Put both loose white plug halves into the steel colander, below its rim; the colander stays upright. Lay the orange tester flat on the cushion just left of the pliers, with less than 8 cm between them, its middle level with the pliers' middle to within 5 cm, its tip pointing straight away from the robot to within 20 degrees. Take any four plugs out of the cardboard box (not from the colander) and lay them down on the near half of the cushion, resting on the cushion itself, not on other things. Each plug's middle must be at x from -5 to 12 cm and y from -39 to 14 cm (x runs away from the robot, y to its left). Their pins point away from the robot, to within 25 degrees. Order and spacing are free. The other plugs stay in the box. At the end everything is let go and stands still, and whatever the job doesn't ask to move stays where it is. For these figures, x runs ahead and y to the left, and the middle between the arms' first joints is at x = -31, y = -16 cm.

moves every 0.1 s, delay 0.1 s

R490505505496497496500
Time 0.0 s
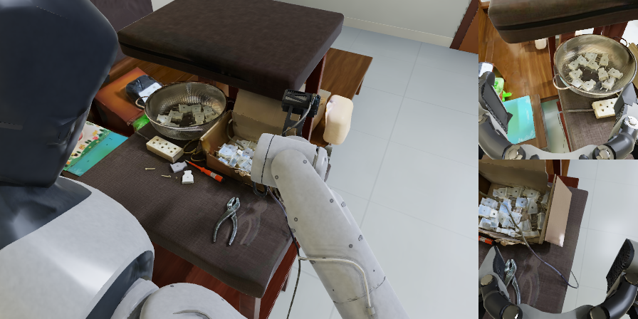C545 R534632385523562575596500470121e552632280 L408619452566523572573501432121e349671369

R480511509493494493500
R471513513491491492495
R471512513491490491495e502477526
R473511513491490491487
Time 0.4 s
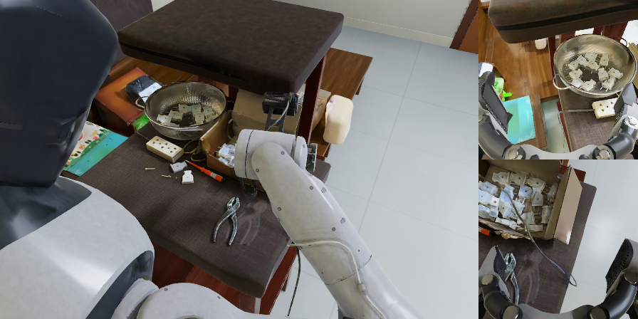C545 R525637389522568570597487481117e553629288 L408619452566523572573501432121e349671369

R475511512491491491489
R474512513491491491483
R473511513491490491488
R473511513491490491483
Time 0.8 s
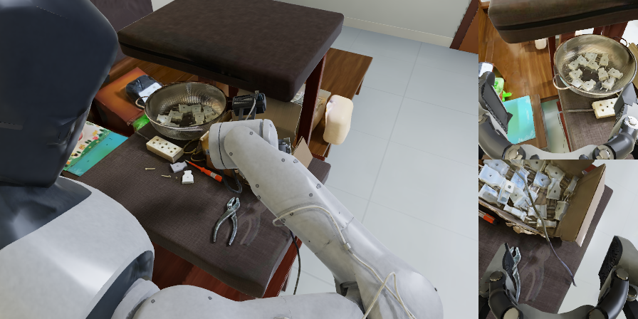C545 R514642394522574563596474497098e552619299 L408619452566523572573501432121e349671369

R474512512491490491488
R473512512490489492483
R473512512490489493488
R473512513491489493483
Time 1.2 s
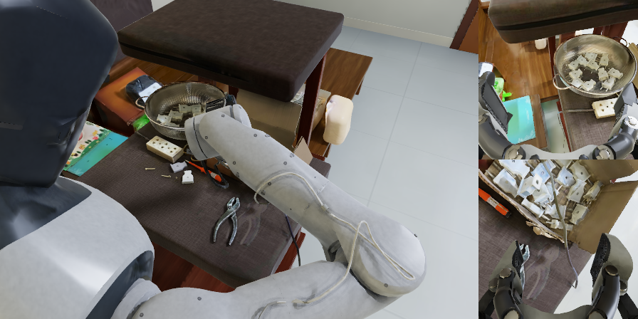C545 R504647398522580556592464515078e547611311 L408619452566523572573501432121e349671369

R473513513491489493488
R473514512490489493483e479478528
R473514512490489493488e478477527
R475511513492489493483
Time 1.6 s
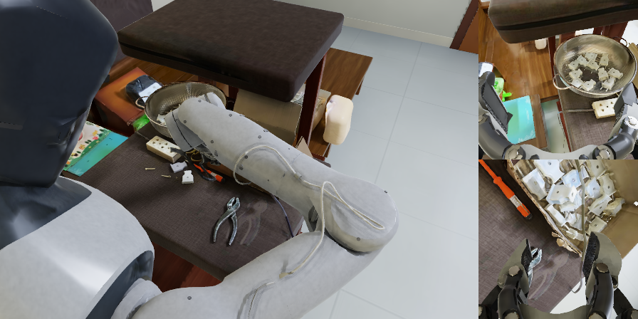C545 R493653403521585548585460535057e540605322 L408619452566523572573501432121e349671369

R474512513492489494488
R473514512491489494483
R472515512490488494488e470483524
R472515512490488495483e469480522
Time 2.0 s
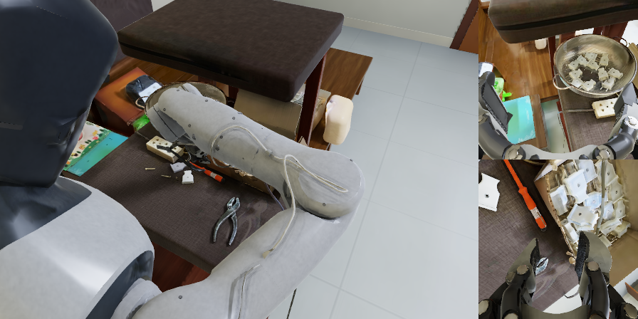C545 R482659408520590540574460554037e530601332 L408619452566523572573501432121e349671369

R476511514492489494488
R485507508495493497493
R486507506495494498488e481488509
R486509506494493498490e478485509
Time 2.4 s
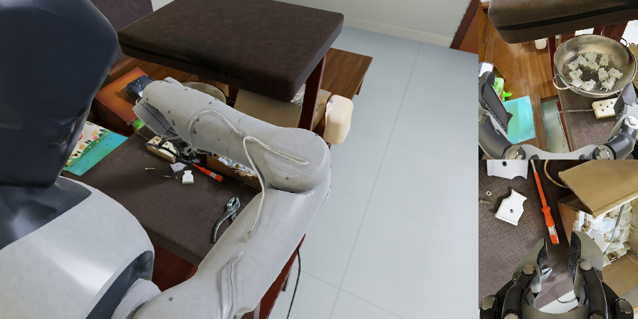C545 R474663411519592533565462566022e521597339 L408619452566523572573501432121e349671369

R487506508496493496493
R491504506498496497500
R493506504498497499495
R495508503497497499500e486487502
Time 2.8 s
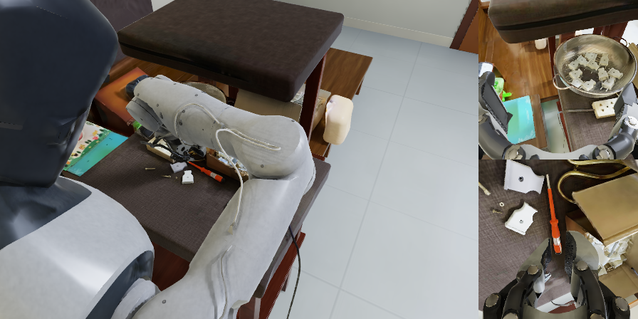C545 R470665414520593531558463573014e514593341 L408619452566523572573501432121e349671369

R496508503497498499500e484483501
R500503505499498497500
R499504504
R498506503499498500500
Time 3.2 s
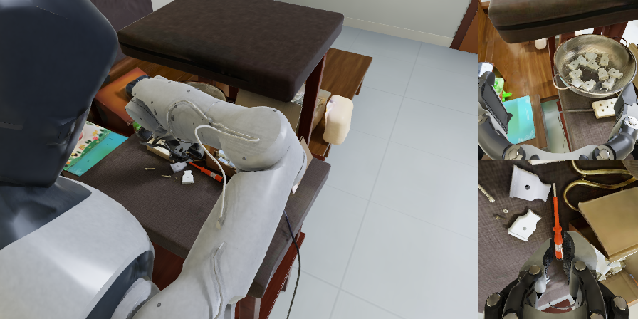C545 R468667415520593529556464575012e510590342 L408619452566523572573501432121e349671369

R497506503498498500500e489492501
R498505503e487489500
R501500503
hold
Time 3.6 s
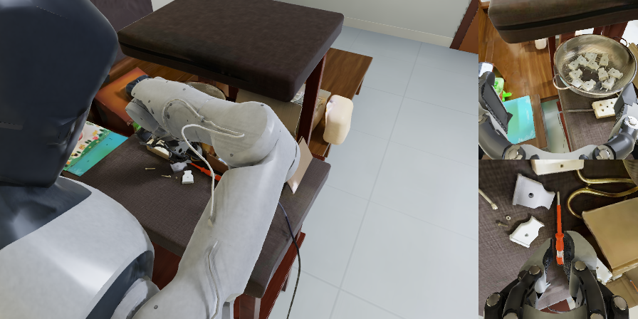C545 R467669416520594528554466577012e507589343 L408619452566523572573501432121e349671369

hold
hold
R503509502500499499500
R505519503
R505523503
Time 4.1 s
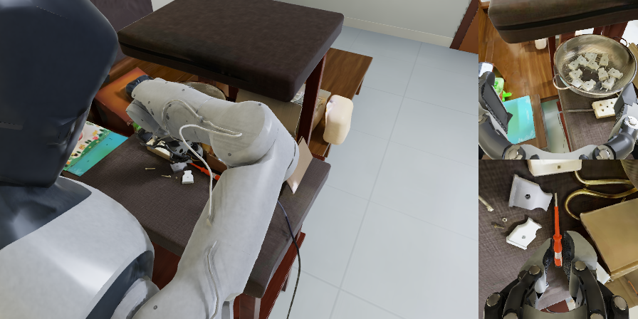C545 R468672417520594529553465577012e507590343 L408619452566523572573501432121e349671369

R505521503
R504516504
R503513503
R501508502
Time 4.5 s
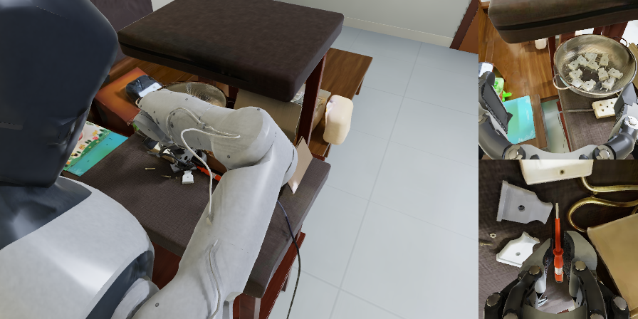C545 R470679418520594528553465577012e507592344 L408619452566523572573501432121e349671369

R501504500e497497500
R500502499500499500489e497495499
R500502499500499499489
R499501498500499500494
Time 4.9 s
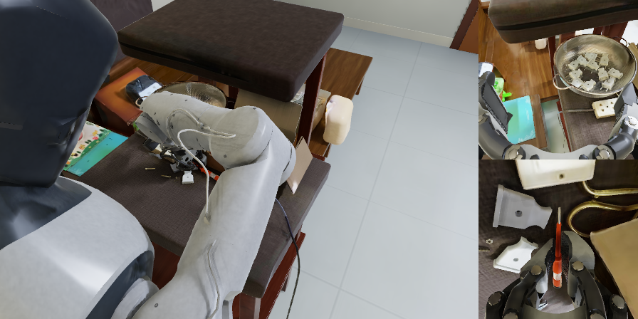C545 R470680419520594529553465577006e506592344 L408619452566523572573501432121e349671369

R499501498500500500495
R497488495499501500495
R495476491499502500495
R495473491500509502495
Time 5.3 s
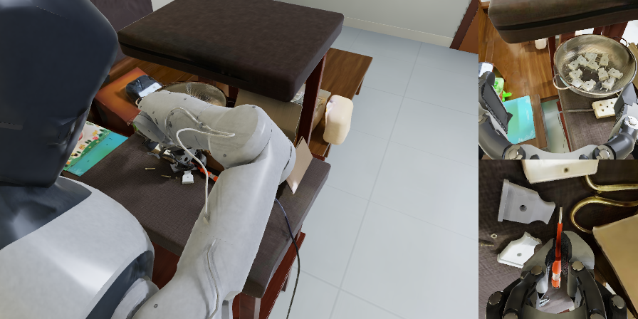C545 R469675416521594527554466577006e506590344 L408619452566523572573501432121e349671369

R499478491499516503495
R502484489498518503495
R505486488499519503495
R503493492500511502495e498489495
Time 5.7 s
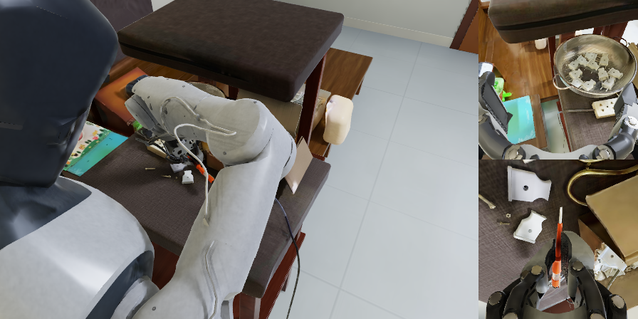C545 R470669412523595520573470561006e505587342 L408619452566523572573501432121e349671369

R501497498e497491497
R502499500
hold
hold
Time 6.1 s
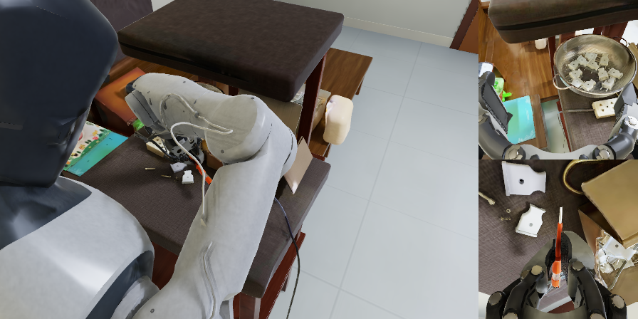C545 R470668411523595519575470559006e505585341 L408619452566523572573501432121e349671369

hold
R504500492499508501495
R508499485498516502495
R511499483498518502495
R512499484498519501495e501490494
R512500484498519501495e499488494
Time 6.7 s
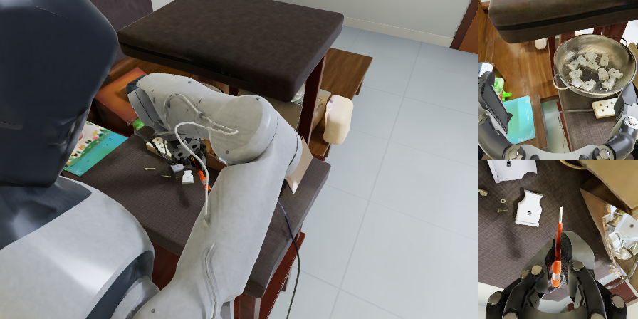C545 R473668404523597510588475539006e507583340 L408619452566523572573501432121e349671369

R514500486500519499495
R513501485500519499495
R512501484499519499495
R512501484499519499495
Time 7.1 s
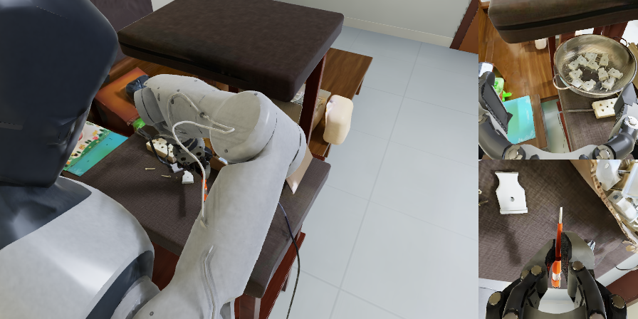C545 R479668398527596502595473514006e507580338 L408619452566523572573501432121e349671369

R512501484499519499495e498489494
R513501484499519499495e495487493
R515500486500519496495
R513503485500518496495
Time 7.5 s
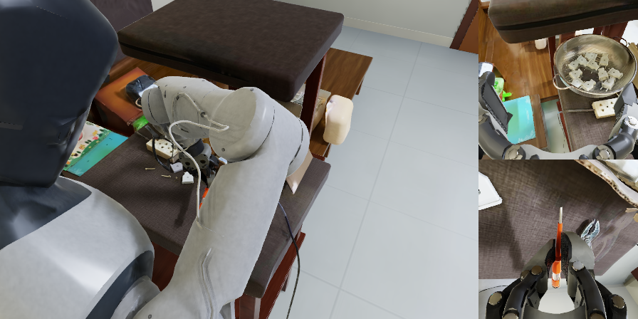C545 R483669391528596494595471487006e507577336 L408619452566523572573501432121e349671369

R511505485499518497495
R510510487499519497495e478484497
R509512491500518496495e464480498
R510506497501511494495
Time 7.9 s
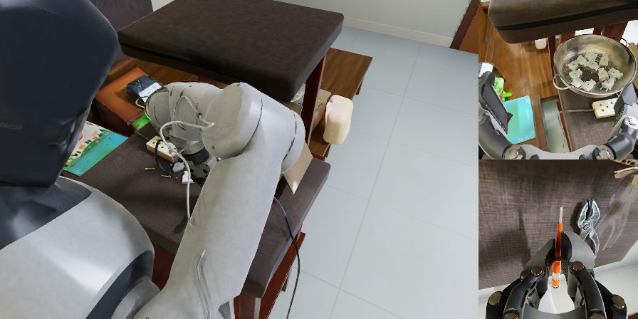C545 R486673385528595484587468463006e503575336 L408619452566523572573501432121e349671369

R507506500501504496495
R502509500
R501510499500502500495e488499502
R500509498e484497502
